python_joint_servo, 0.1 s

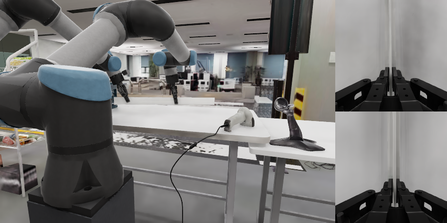R joints -182 -34 49 -109 -99 69, 849 -194 65, 5 -17 -98, -95 -31 0, 4. L joints -196 -47 80 -137 -110 53, 757 83 74, 14 -39 -91, -95 -31 -1, 4. Camera -298 -522 225, 93 31 -19, 31 -95 0
right.servo_j([-3.183, -0.593, 0.859, -1.900, -1.733, 1.202])
right.gripper.move(0.004)
left.servo_j([-3.420, -0.826, 1.397, -2.398, -1.920, 0.926])
left.gripper.move(0.004)

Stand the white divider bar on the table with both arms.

right.servo_j([-3.188, -0.596, 0.868, -1.898, -1.739, 1.256])
right.gripper.move(0.000)
left.servo_j([-3.412, -0.789, 1.335, -2.349, -1.943, 0.993])
left.gripper.move(0.000)
